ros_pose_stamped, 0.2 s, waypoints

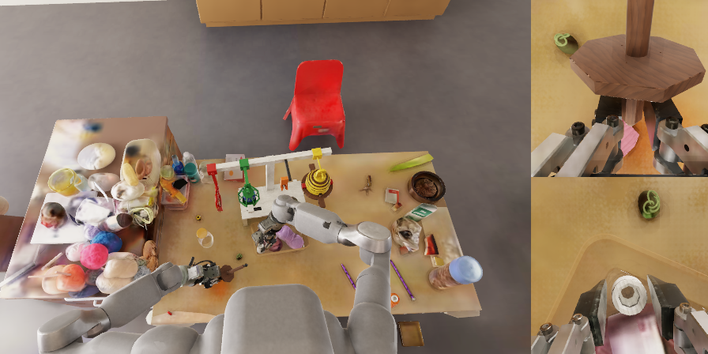R 399 33 61, -26 35 -90, 80 60 0, 37. L 284 184 69, 15 -58 -80, -98 -18 -5, 17. Camera 32 10 1451, 46 -1 -89, -4 -100 -1
right_pose: {position: {x: 0.3991, y: 0.0333, z: 0.0608}, orientation: {x: -0.437, y: -0.872, z: -0.101, w: 0.197}}
right_gripper: {position: 0.0370}
left_pose: {position: {x: 0.2843, y: 0.1841, z: 0.0694}, orientation: {x: 0.725, y: -0.612, z: 0.257, w: 0.183}}
left_gripper: {position: 0.0166}

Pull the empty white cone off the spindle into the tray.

right_pose: {position: {x: 0.3987, y: 0.0233, z: 0.0808}, orientation: {x: -0.438, y: -0.871, z: -0.102, w: 0.197}}
right_gripper: {position: 0.0422}
left_pose: {position: {x: 0.2851, y: 0.1839, z: 0.0694}, orientation: {x: 0.726, y: -0.611, z: 0.256, w: 0.184}}
left_gripper: {position: 0.0000}
